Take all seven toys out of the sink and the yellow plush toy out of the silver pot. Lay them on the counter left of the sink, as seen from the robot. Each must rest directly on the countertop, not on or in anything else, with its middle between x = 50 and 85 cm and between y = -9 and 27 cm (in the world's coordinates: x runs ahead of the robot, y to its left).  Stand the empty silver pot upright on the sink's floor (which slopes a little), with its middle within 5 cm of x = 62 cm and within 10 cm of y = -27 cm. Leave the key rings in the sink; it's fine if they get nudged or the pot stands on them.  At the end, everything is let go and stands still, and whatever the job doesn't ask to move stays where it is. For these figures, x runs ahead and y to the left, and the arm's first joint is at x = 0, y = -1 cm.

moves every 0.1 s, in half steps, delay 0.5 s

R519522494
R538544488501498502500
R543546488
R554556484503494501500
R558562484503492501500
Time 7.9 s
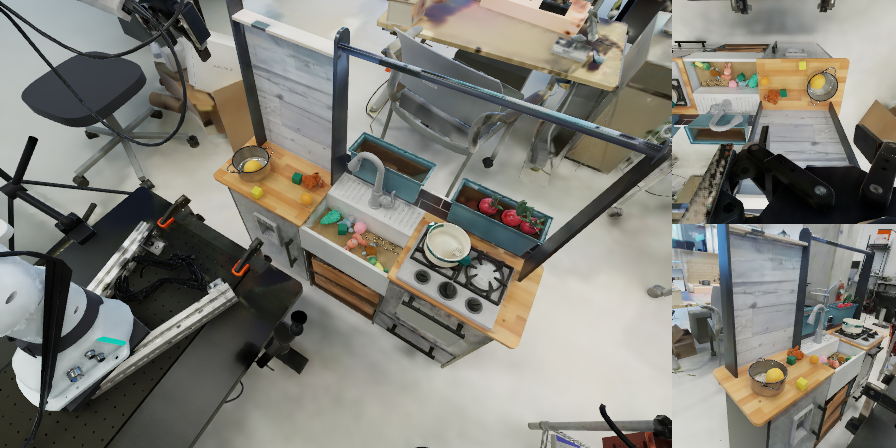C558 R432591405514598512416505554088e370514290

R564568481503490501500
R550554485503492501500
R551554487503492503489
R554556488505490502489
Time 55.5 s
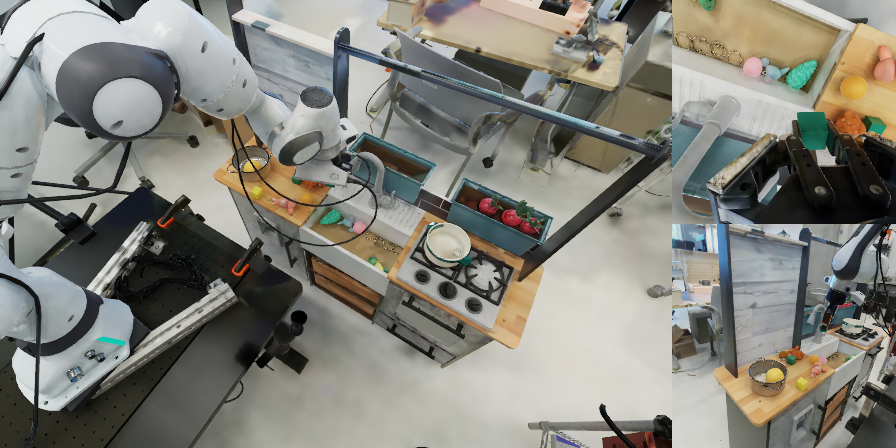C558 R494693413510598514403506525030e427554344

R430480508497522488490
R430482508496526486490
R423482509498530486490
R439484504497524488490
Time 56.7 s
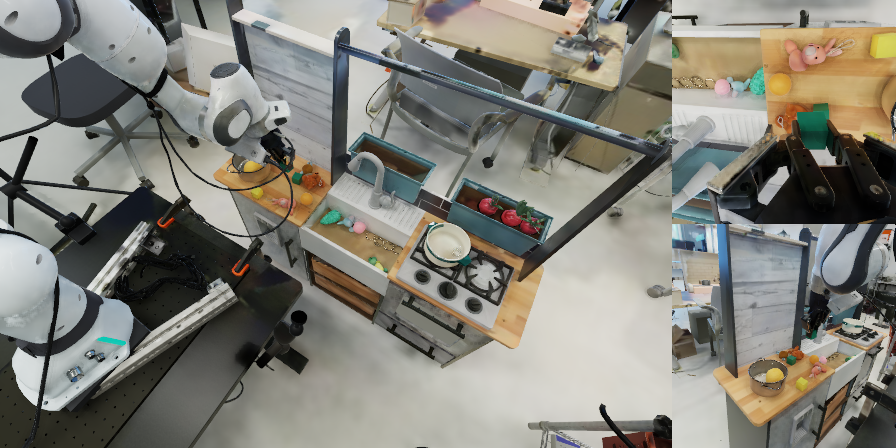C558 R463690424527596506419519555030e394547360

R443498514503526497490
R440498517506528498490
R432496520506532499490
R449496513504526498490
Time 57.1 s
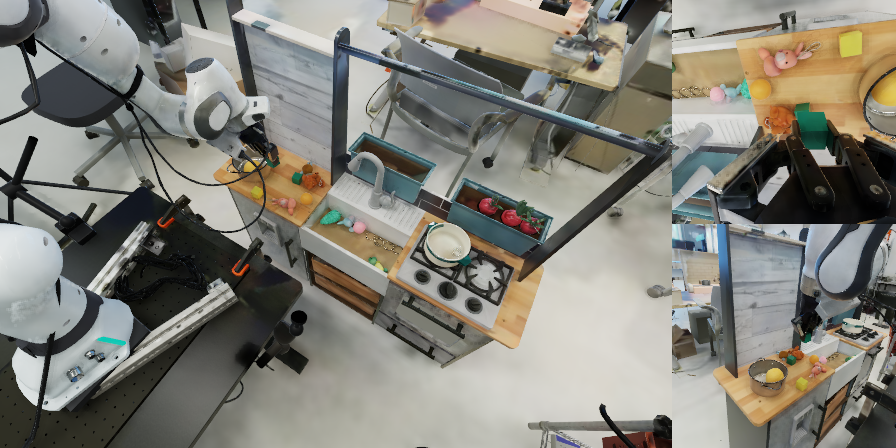C558 R452690428531595505426521564030e382548362

R444496517504526498490
R442496522504528498490
R434498528504530500490
R449498524504524498490
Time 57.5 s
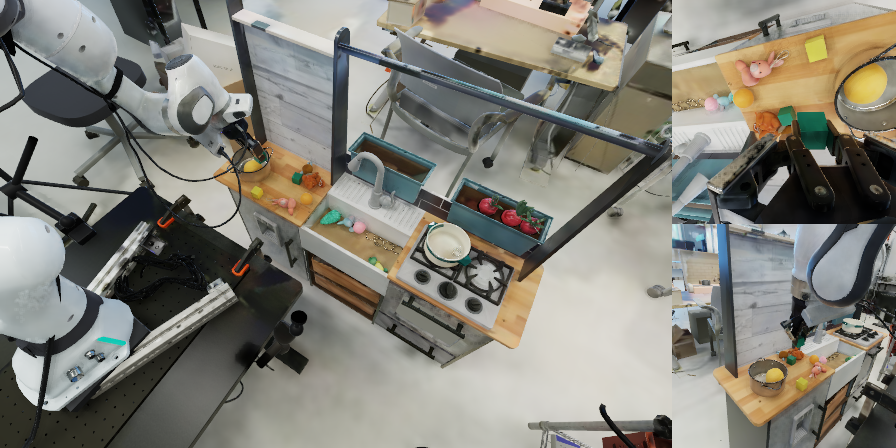C558 R441690432533594505434520572030e373549363

R446500525504524498490
R444504526504526498490
R433506531504530500490
R450504526504524498490
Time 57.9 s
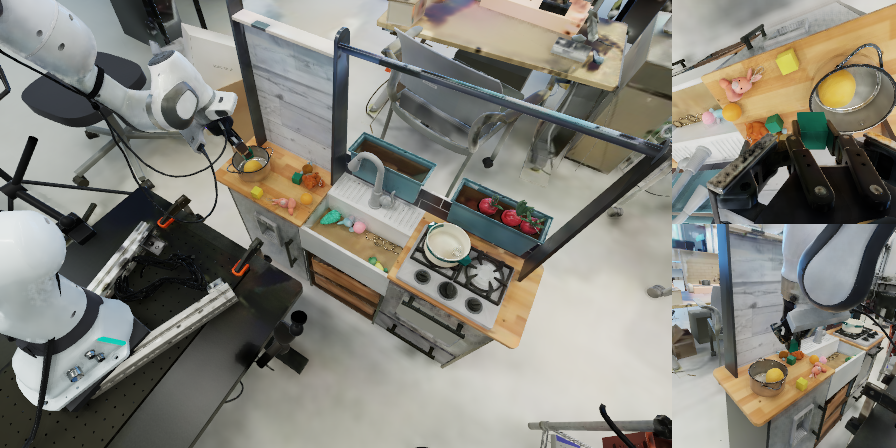C558 R430690436533594504442517580030e365550363

R450514526504522498490
R448522526504524498490
R441532530504526498490
R455526526502520499490
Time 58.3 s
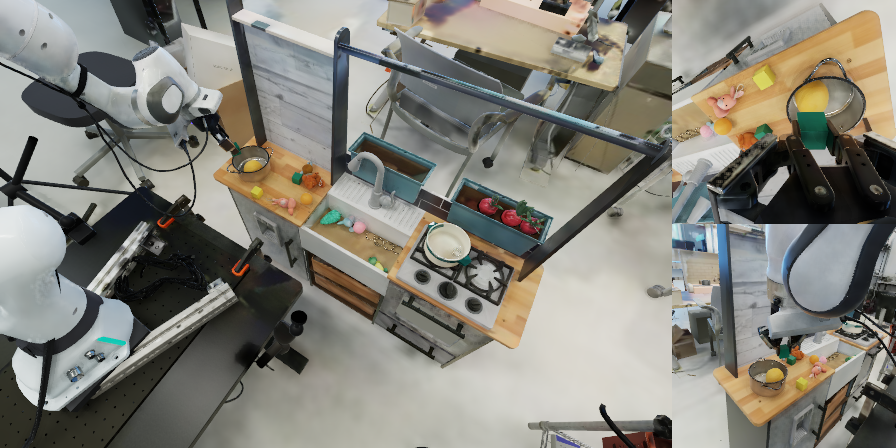C558 R420690440533594504451514586030e359551363

R467546520502520499490
R478564516504522498490
R484582513504524498490
R489596511504522500490
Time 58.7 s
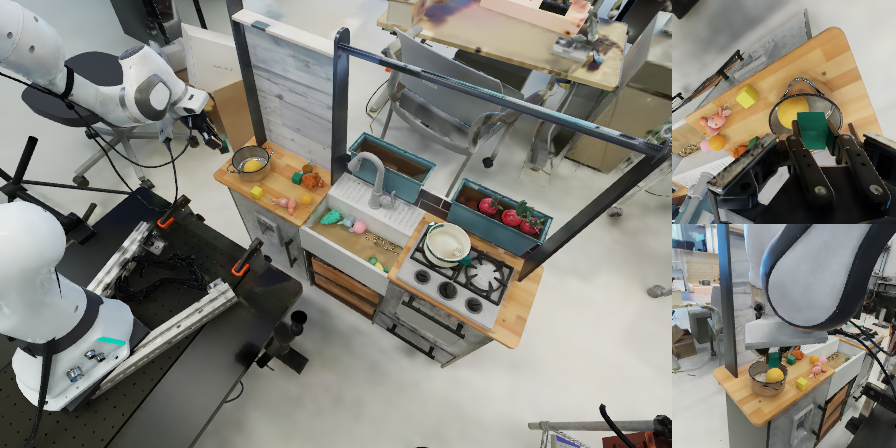C558 R410692444533594504459510591030e353554363

R497598512504520500490
R504588514504516500490
R509574516504512500490
R507560517504510500490
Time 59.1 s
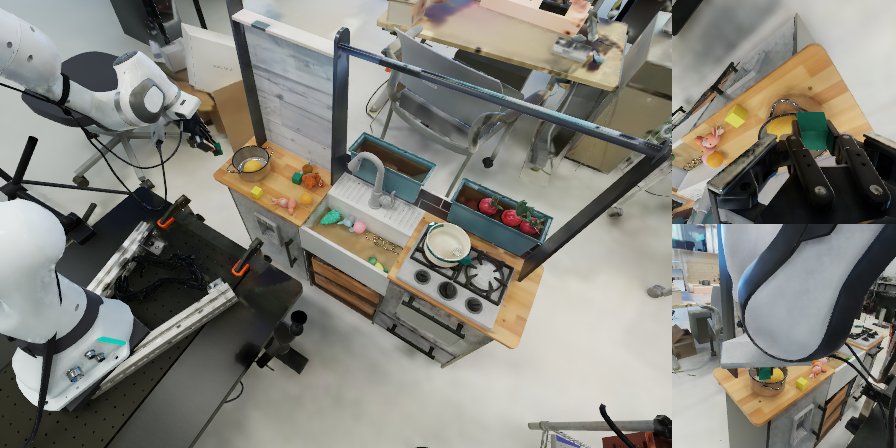C558 R403699447534594503467508594030e349561365

R504546516505508502490
R502532514503506503490
R502526514503504503490
R501522513
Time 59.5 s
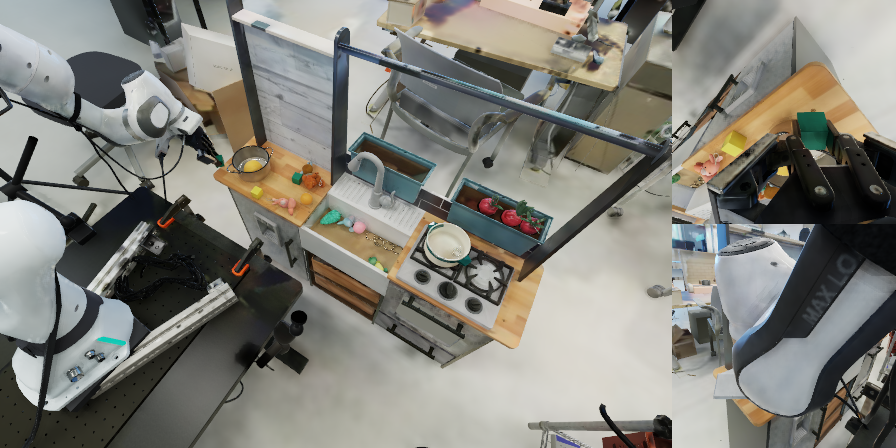C558 R401712446534594501474508596030e347571368

R503522512503504503490
R502520510503506501490
R502520510503506501490
R502522510
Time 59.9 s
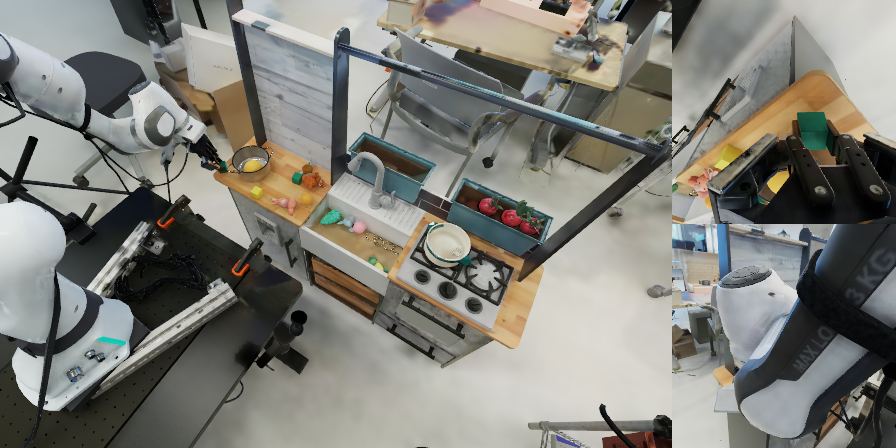C558 R402720447535594502476507597030e348577371

R502518510
R502512510
R504508509
R504504509503504503522
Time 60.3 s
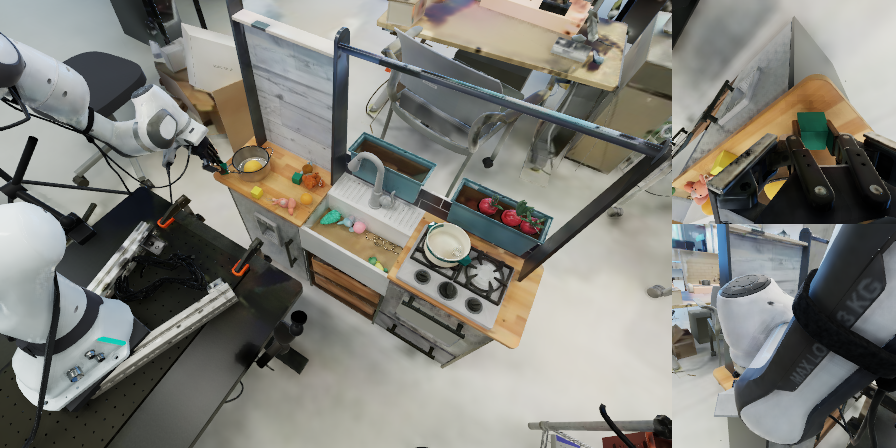C558 R402722447535594502476507597030e348579371

R502502510503504503522
R503502507502504504522
R502502504501502502514
hold
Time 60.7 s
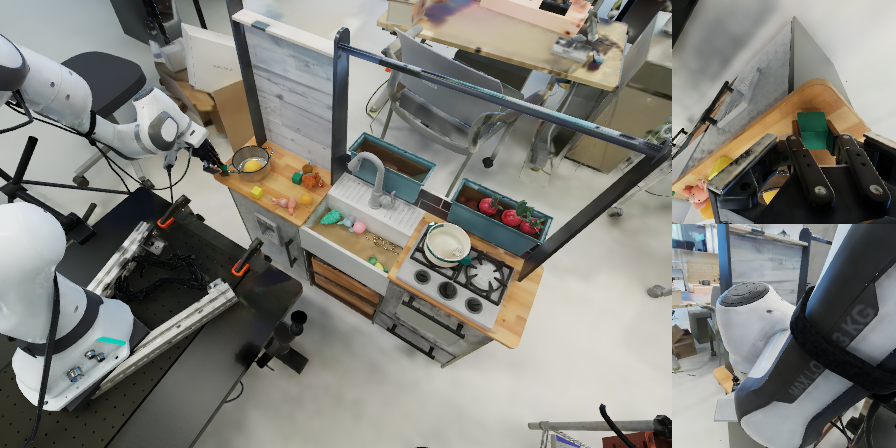C558 R402724447535594502476507597030e348581372

hold
hold
hold
hold
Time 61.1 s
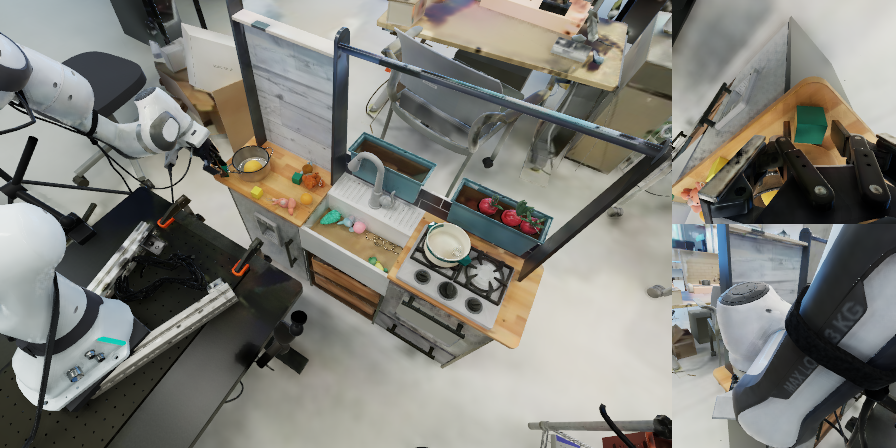C558 R402724448534594502478506597050e349582372

hold
hold
hold
hold
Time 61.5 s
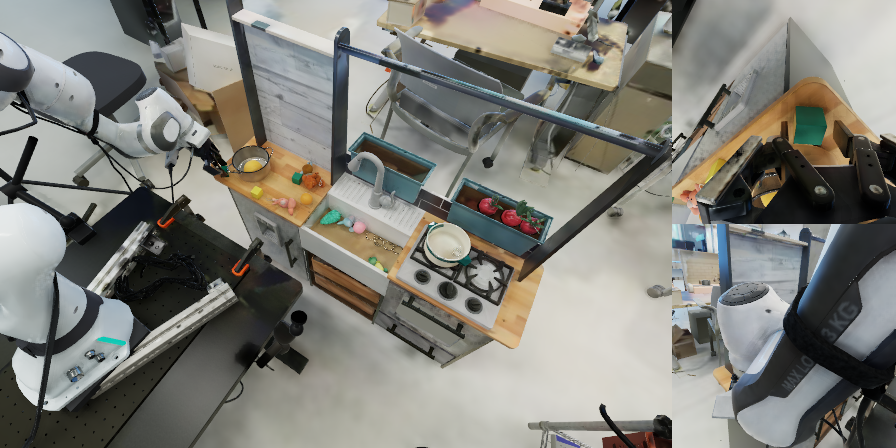C558 R402725448534594502478506597052e349581372

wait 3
R493466494
R486434488
R490398456496496502500
R494372420491492504500
R508384392488490507500
R521404380484488509500
R531426378484486509500
R528448403488486507500
R536460411491484508509
R545468416489482509509
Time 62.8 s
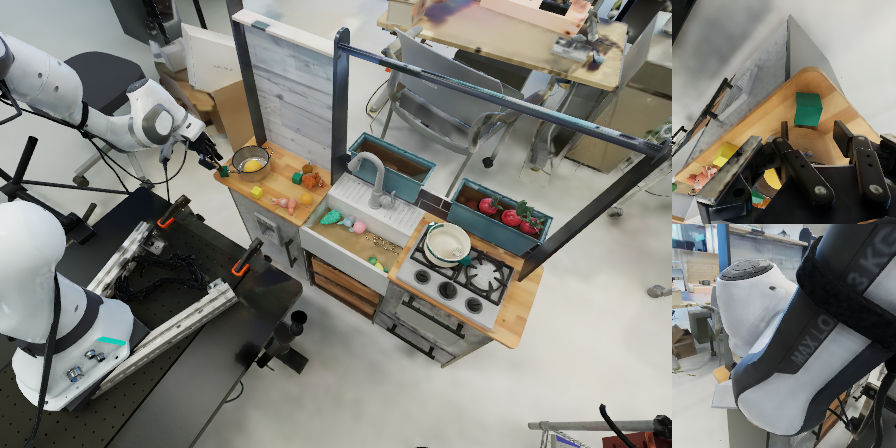C558 R402713445534594503475506597052e347572369

R552470413489480509506
R539474429491484510500
R538476432492482512500
R541478433490480513500
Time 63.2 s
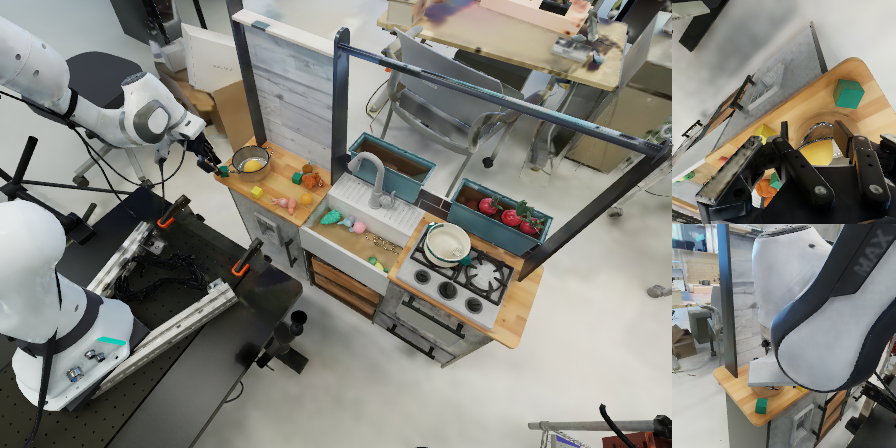C558 R406706433532595498472511595053e350561365

R549478427488478514500
R539478440492482512500
R542480441492482512500
R544482440490478513500
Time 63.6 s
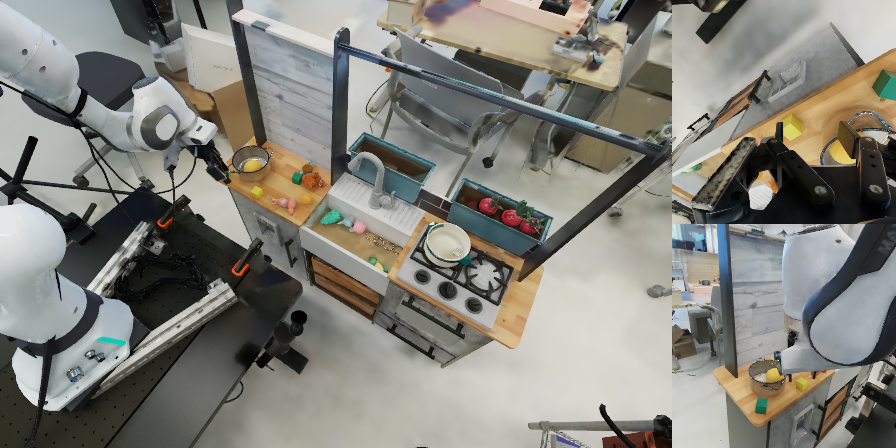C558 R416704423530595495466516593061e356555364

R551484435490476513500
R540484446492480512500
R544484446493480514500
R546482445493478514500
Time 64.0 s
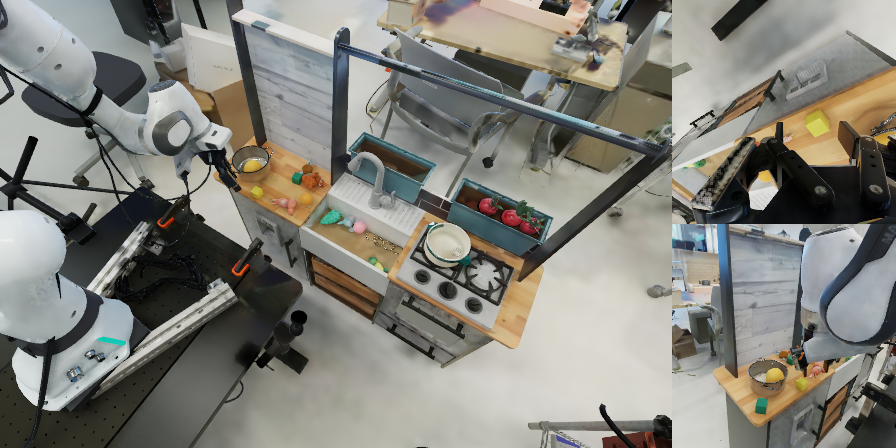C558 R424703414526596491458519589061e365551364

R555484440491474515500
R542484450492478512500
R546484450492478512500
R546484450493476514500
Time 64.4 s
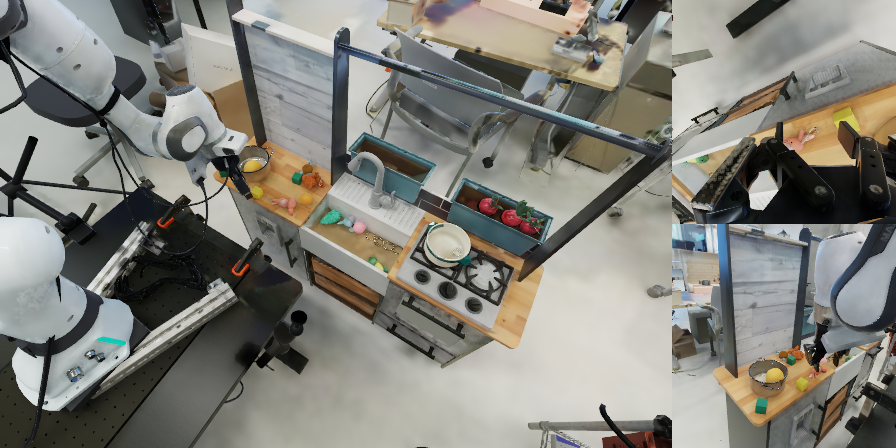C558 R434703406522597488451522584061e375549363

R554484444491474515500
R543484453492480512500
R549482457492480512500
R553484462493476514500
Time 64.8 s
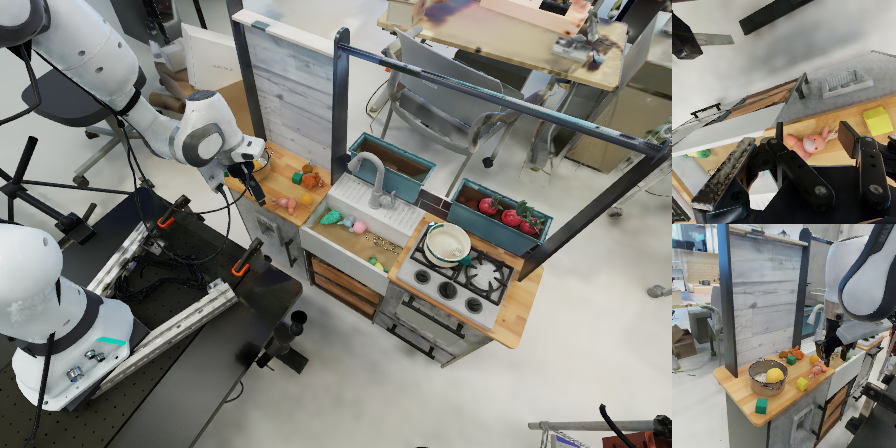C558 R445703399519597486441523578061e386547362

R562486461493474514500
R551486467496478510500
R558486467496478510500
R560486468498476510500
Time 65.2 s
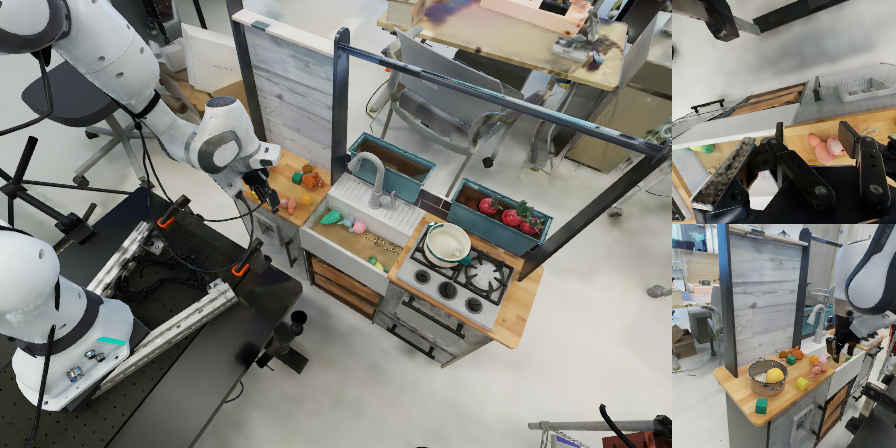C558 R453703392516597484434523572061e393547360

R568488466498474510500
R557488471497478508500
R562490471497478508500
R565492474497476508500
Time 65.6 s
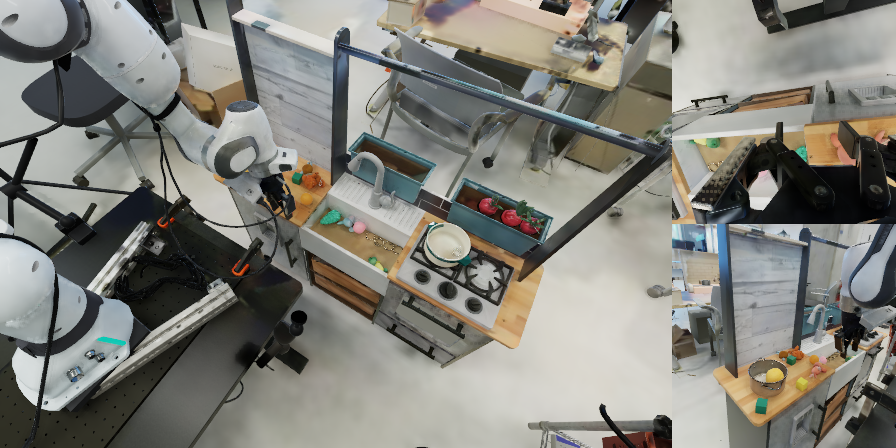C558 R463703386513598483427522565061e401547357

R575494472497474508500
R562496478498478505500
R569502477498478505500
R571508478496478506500
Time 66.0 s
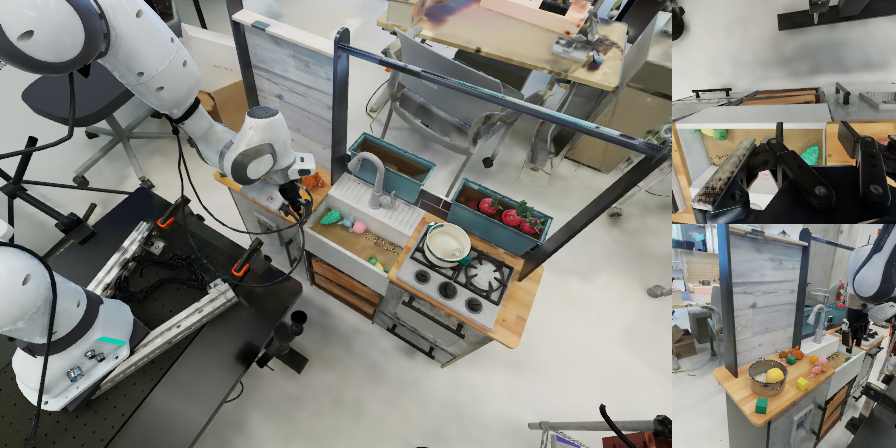C558 R474702381512598483421520557061e409547353

R581512476497476508500
R568512482496480506500
R573516482496480506500
R578520484496478506500
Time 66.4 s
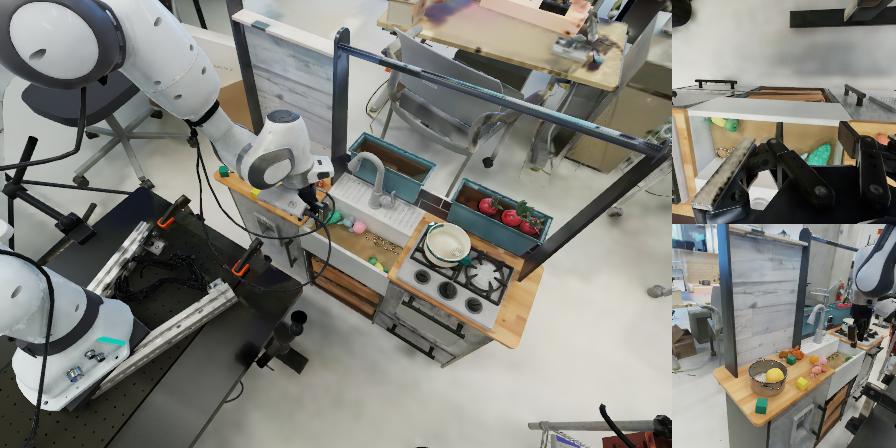C558 R486701376511598485415517549061e417548349

R585524485496476506500
R571522489497480503500
R575530492497480503500
R576538496497480503500
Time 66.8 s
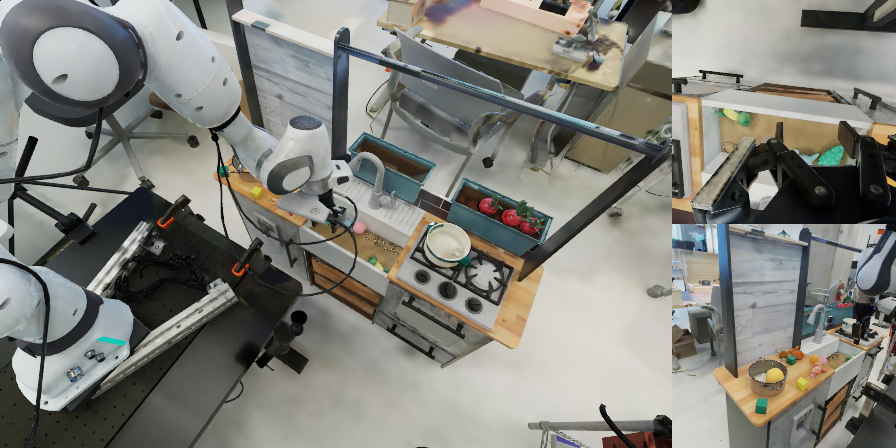C558 R497702373509598485410515542061e424551346

R585546501497480503500
R572540500497484503500
R570550505497484503500
R568560512497482503500
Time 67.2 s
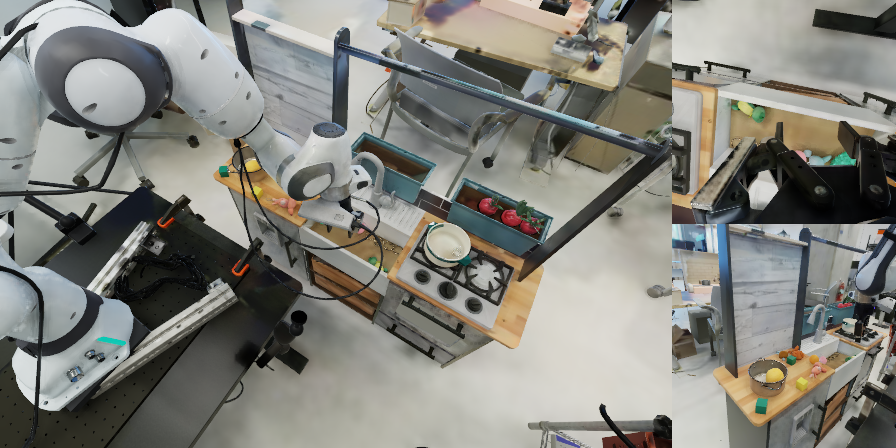C558 R508704370508599486407513534061e431557343

R568564517497482503500
R564560516496484502500
R555558511496488502500
R545552509497490499500
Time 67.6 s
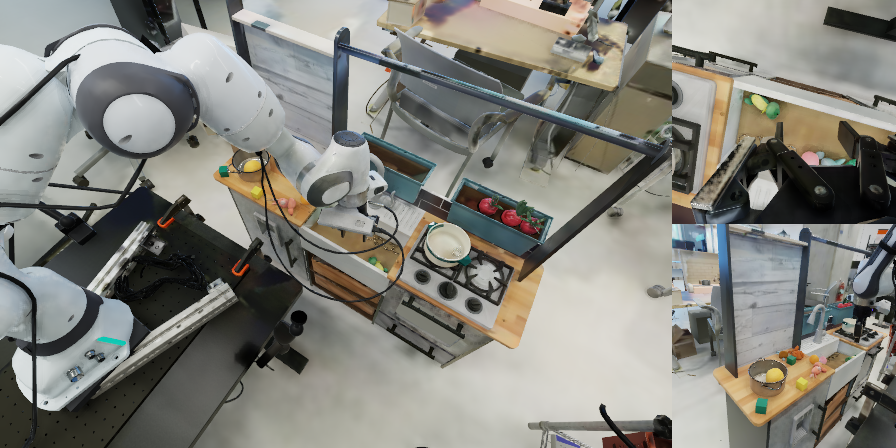C558 R516709369508599486405511529061e436563342

R538544508497492499500
R530536505497492499500
R528530503497492499500
R525524502497494499500
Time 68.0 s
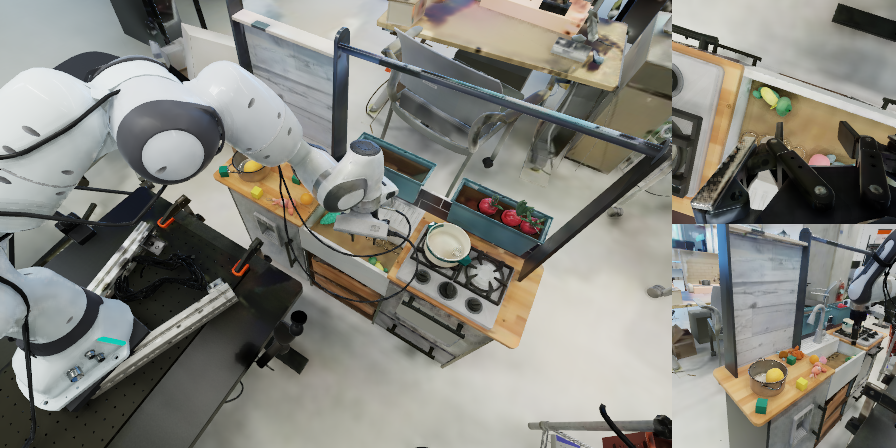C558 R524716371507599486403510523061e441574341

R522522501496494500500
R520520502496494502500
R520520502498494501500
R520516500497494499500
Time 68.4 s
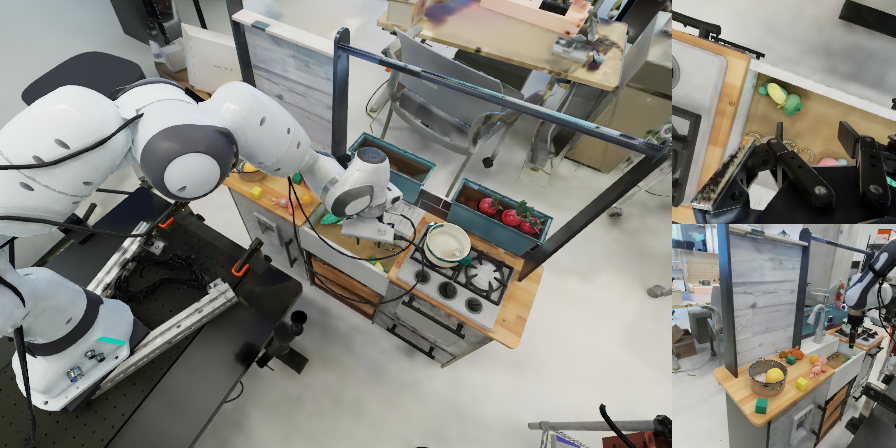C558 R528723372507599487403510522061e443582341

R517512499497494499500
R513506499497494499500
R509504501497494499500
R508502499497494499500
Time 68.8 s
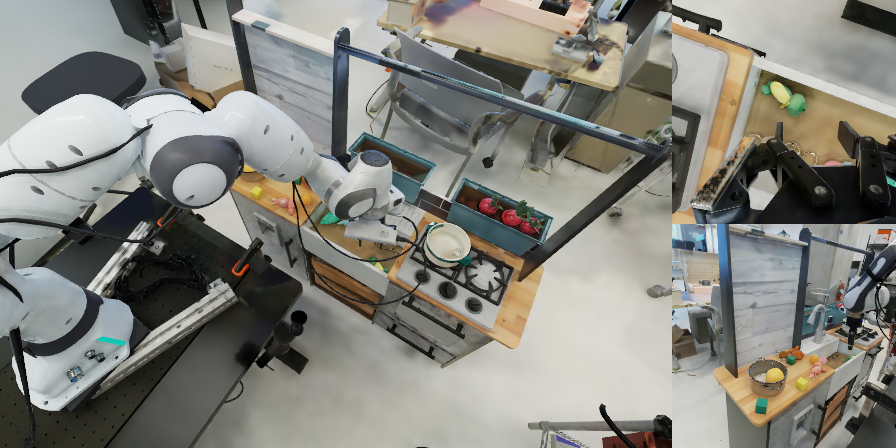C558 R530726372506599486403509521061e444586340

R508500499497494499500
R506502498
R504502498
hold
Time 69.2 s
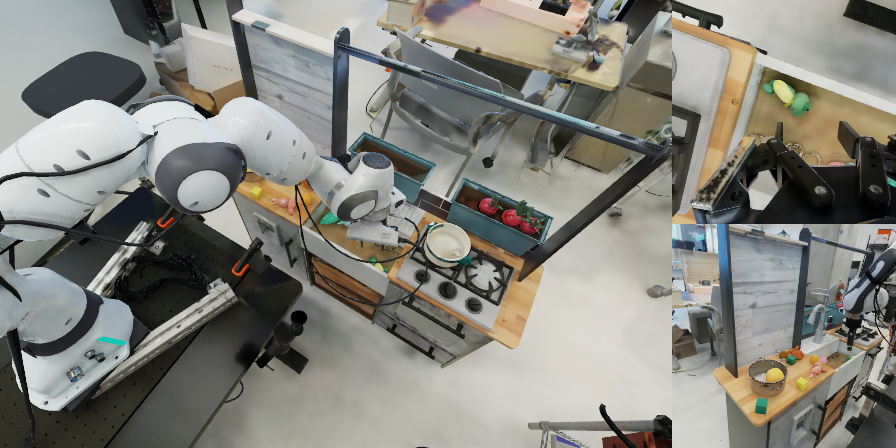C558 R531727372507599487403510521061e445588340

hold
hold
hold
hold
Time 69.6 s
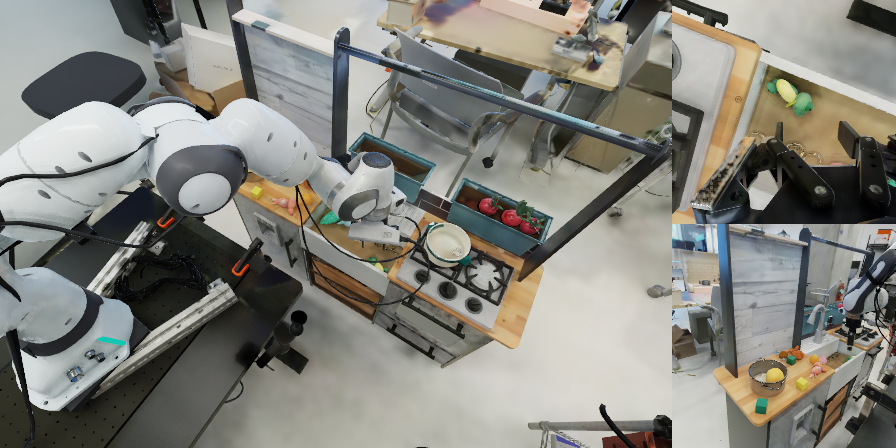C558 R532727372508599486402510518061e445589340

hold
R505522496
R509548492503500501500
R514572487505500502500
R516590487507498501500
R518588490506498499500
R516578497
R517560504
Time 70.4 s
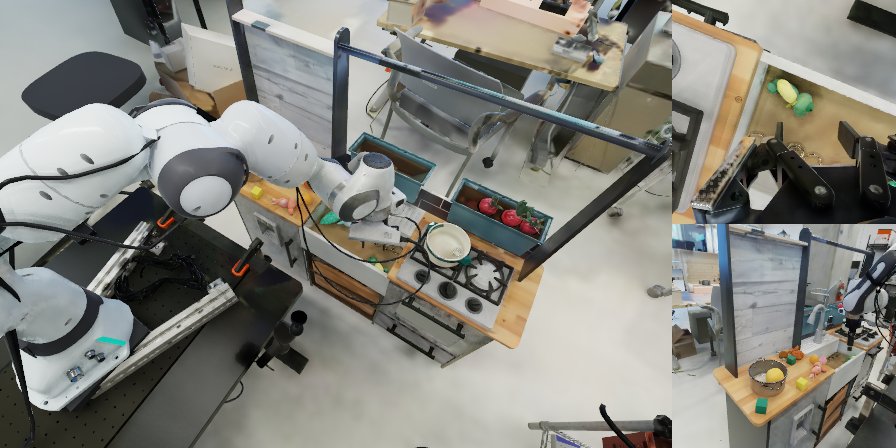C558 R532729372507599486402510518061e446592339

R515548509
R515536509
R514528507
R511518506
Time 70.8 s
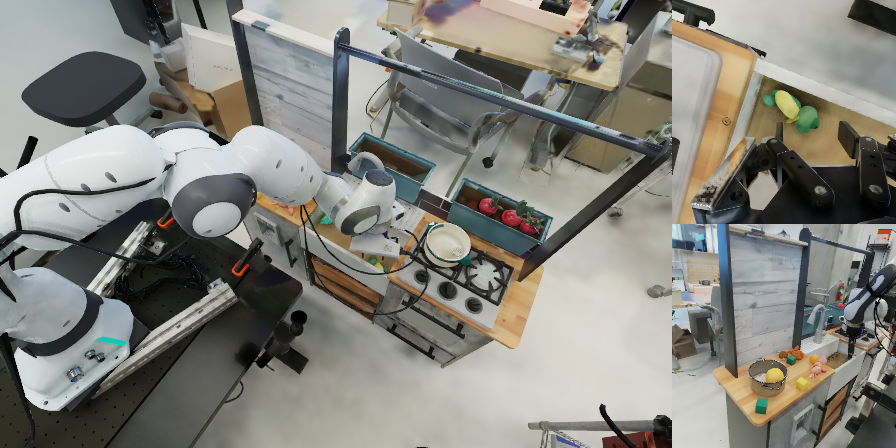C558 R532740368505599487402508519061e447600336

R509510507
R507504506502498499460
R505502507502498499460
R502502506503498501460
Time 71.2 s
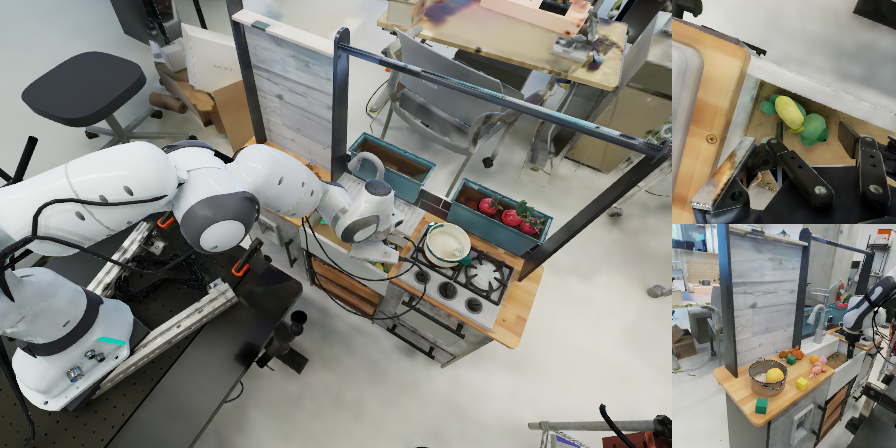C558 R533747368506599488402509519061e447609335

R502502504501498502460
R501502502501498502462
R501502502500500500473
R499502503502500499482
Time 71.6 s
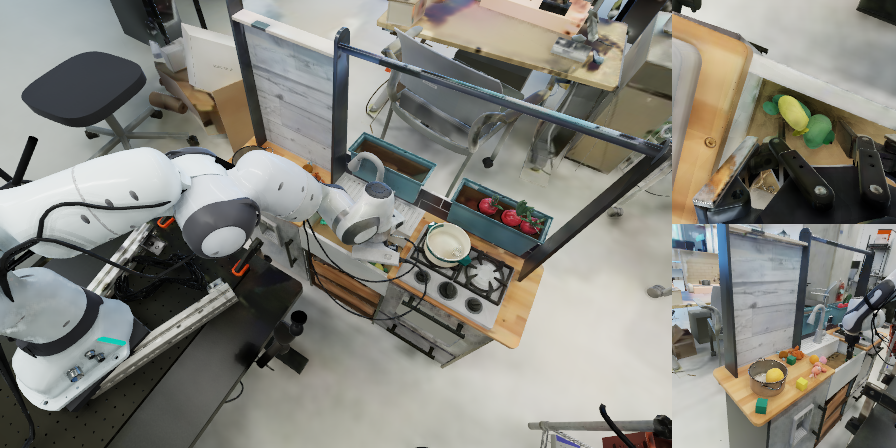C558 R534748368507599488402509519052e446612335

R499502503502500499482
R499500503502500499482
hold
hold
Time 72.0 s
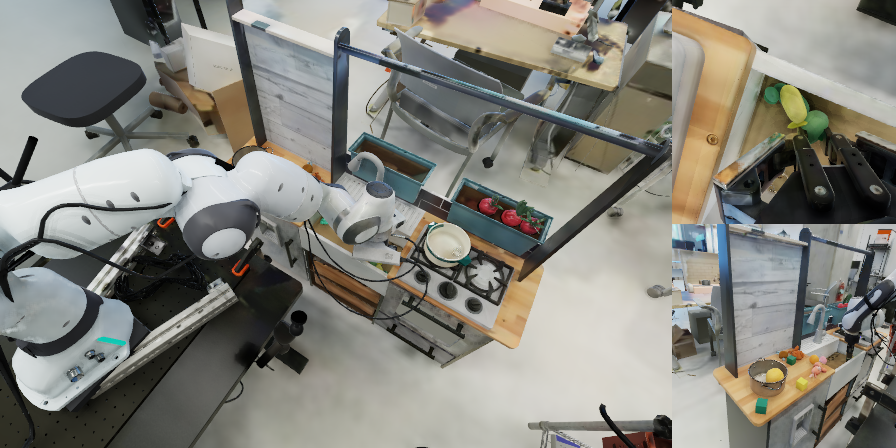C558 R535748369507599488402509518018e446612334

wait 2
R497476503
R491450504
R483408505
R475370507
R466348506
R458342503496500506490
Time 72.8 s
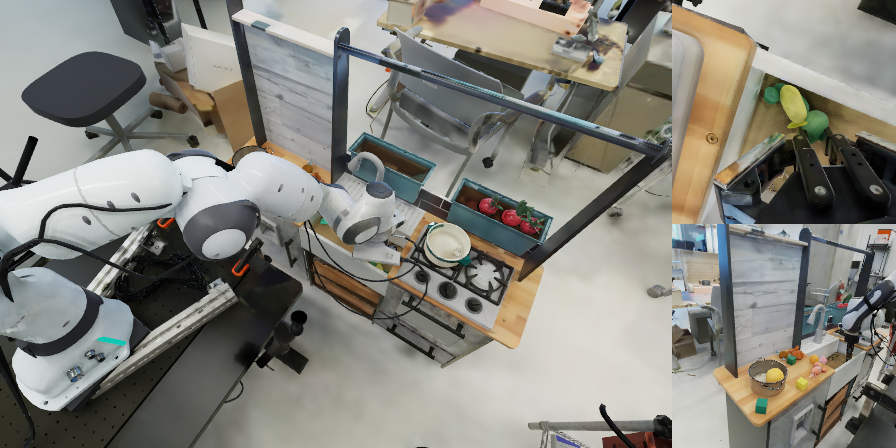C558 R535749369507599489402509518018e446612334

R456384493496502506490
R454428485494502507490
R456466479494502507490
R463486479494502507490
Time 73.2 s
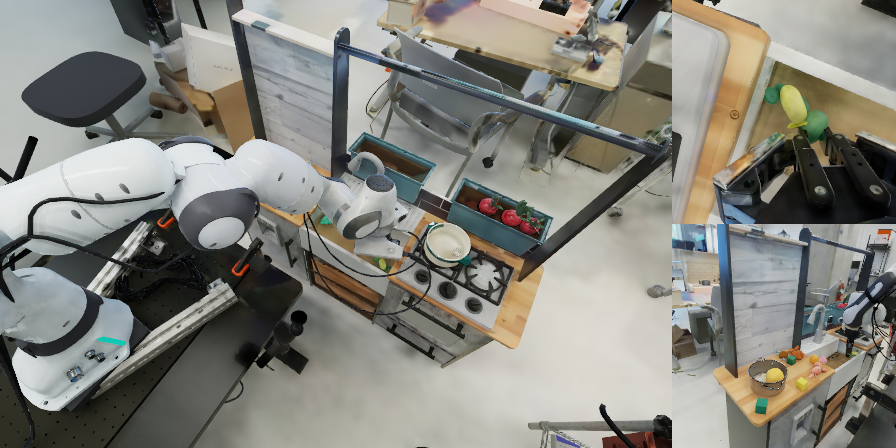C558 R537739372509599491402511518018e447604336

R471490482495502504490
R477488488
R483486492
R491486493
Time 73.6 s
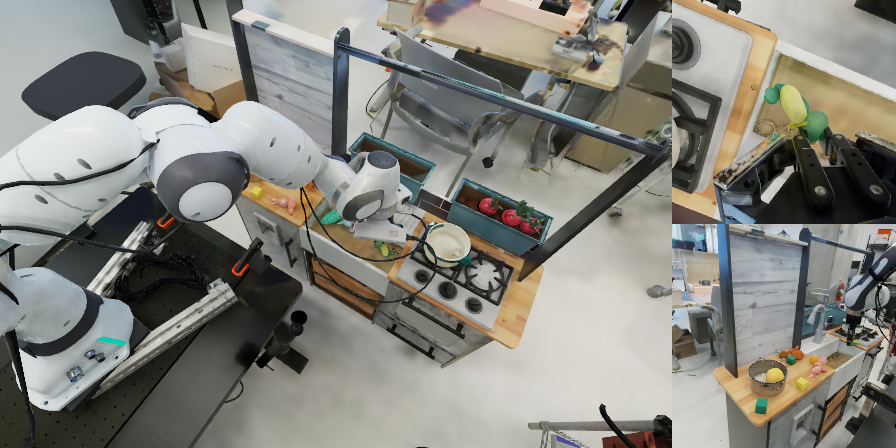C558 R535724374509599491402511517018e446588337

R495492493
R499498494
R502502495
R503504497
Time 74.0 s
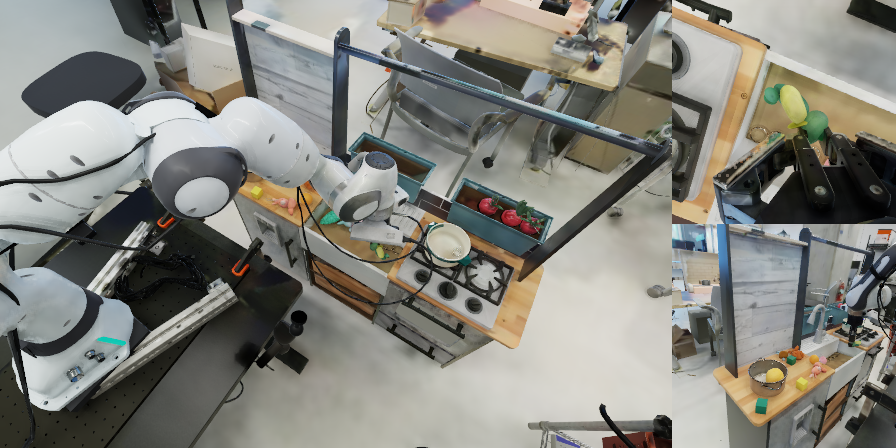C558 R532724372507599490402509517018e446585337

R506504498
R506502499
R506502499
R505504502
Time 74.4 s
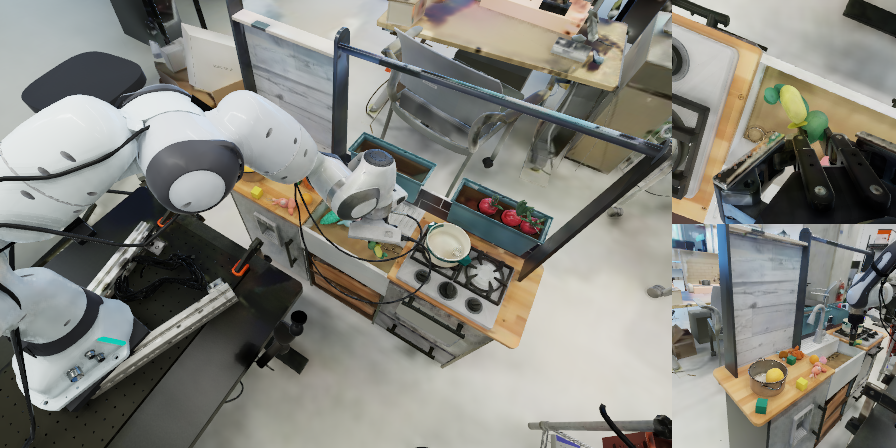C558 R531722372506599490402508518018e446583337

R505504502
R505504502
R505504502
R505504502
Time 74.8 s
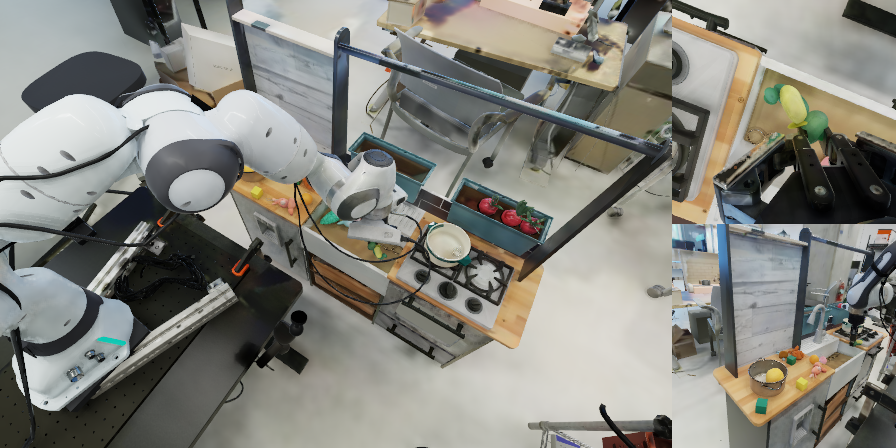C558 R531722371506599489402508518018e446582337

R494476507
R482448514504504498490
R453420529507510495490
R421398540510516493490
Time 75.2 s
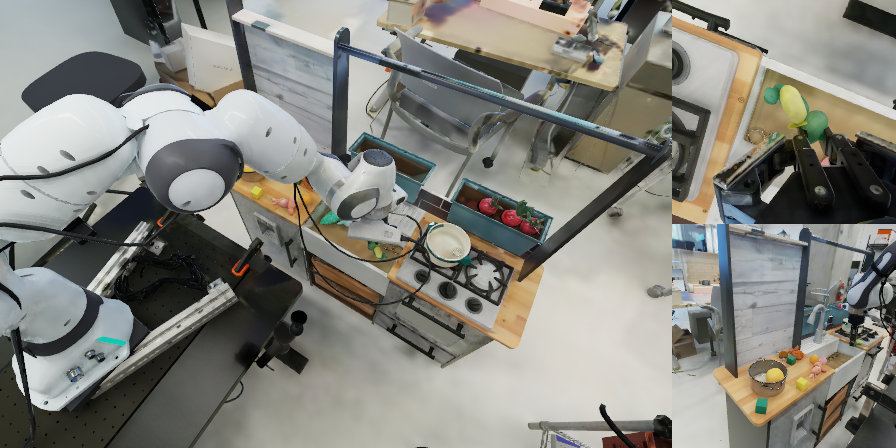C558 R531722371507599489402509518018e445582338

R400408547511518495490
R390426549512518497490
R391446544513520499490
R419468524511514500490
R423478524511516500490
R425482532513520499490
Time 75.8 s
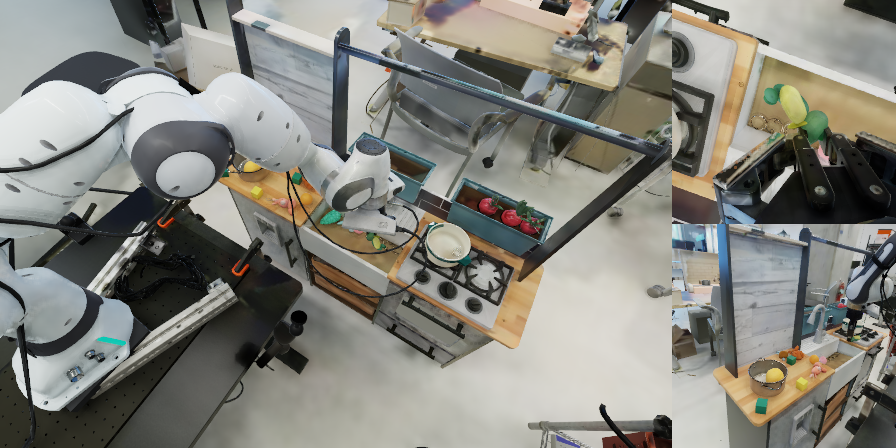C558 R528714377511599492403512523018e443575339

R419484545516522497490
R432484535513518499490
R431484538513518499490
R430484541513520499490
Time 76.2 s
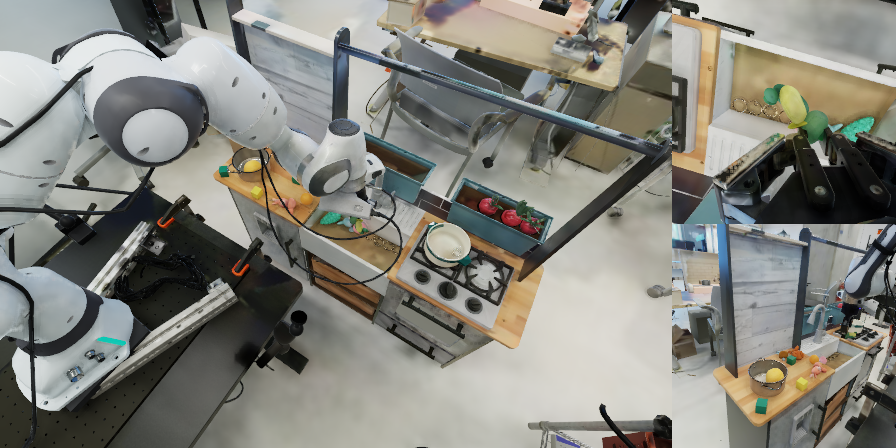C558 R516707386513599496406514530018e436565342

R425484547514524498490
R438484533511518500490
R437484536509520501490
R438484539510522502490
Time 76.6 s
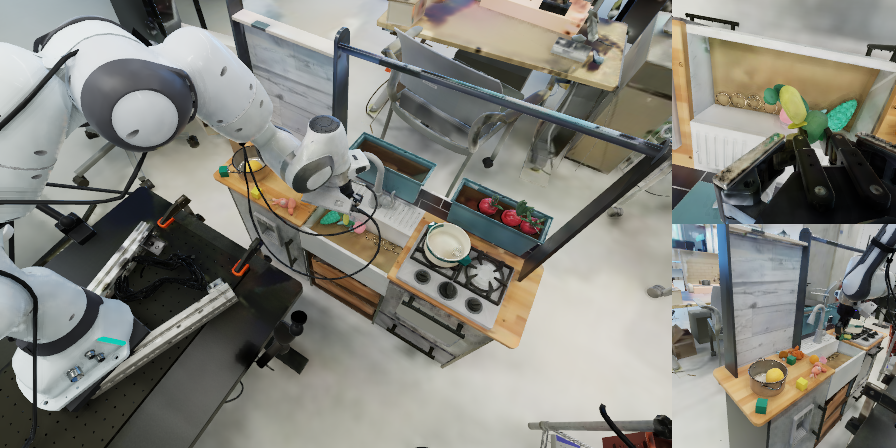C558 R507707394515599501409514539018e432562345

R432484551512524502490
R446486536509518501490
R442488538507520501490
R441488540506522504490
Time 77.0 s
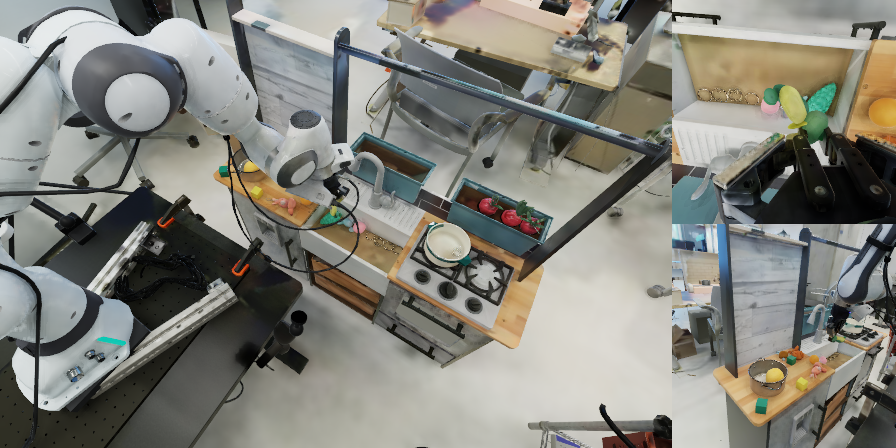C558 R499707402517598506413513548018e428561349

R437488551506524504490
R450490536506518504490
R449490544504518505490
R451492547504522505490
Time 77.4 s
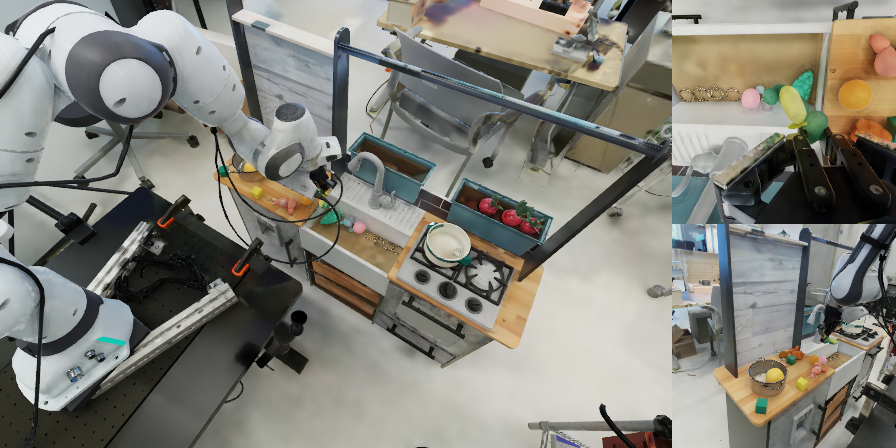C558 R491707410518598509418510556018e423560353

R446494558504524505490
R456496545502518506490
R454502550502518506490
R456508554503520507490
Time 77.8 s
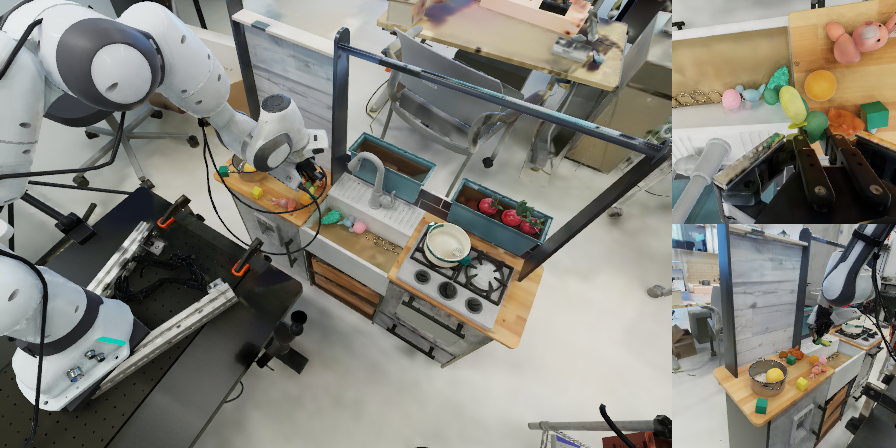C558 R482706419518598510424508564018e417560358

R451512562503522507490
R462512549501516506490
R462518553501516506490
R462522560501516506490
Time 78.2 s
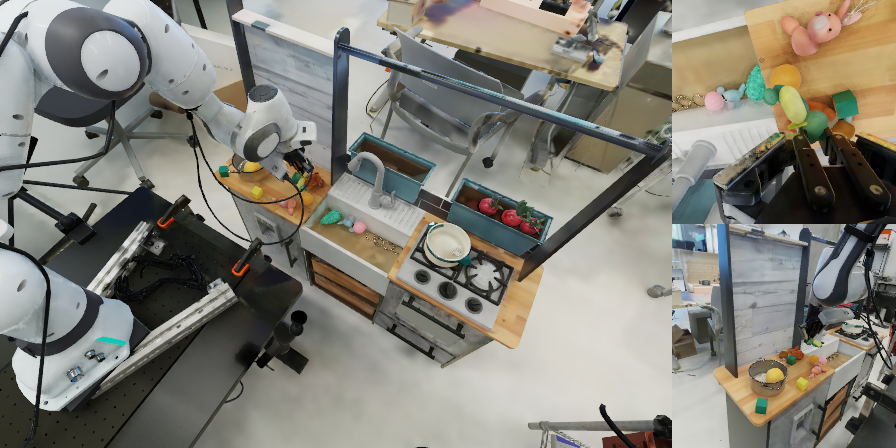C558 R475704428519598511430505571018e411560361

R458526570501518506490
R468522553501514506490
R473536553500512504490
R479546548500512504490
